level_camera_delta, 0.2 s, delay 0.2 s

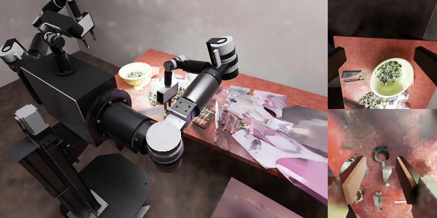R 23 821 851, 0 100 0, 65 0 76, 33. L -480 558 1193, 9 98 19, 39 -21 90, 74. Camera 872, 0 70 71, 100 0 0

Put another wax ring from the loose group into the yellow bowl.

R501520501500489500499 L500500500500500500499
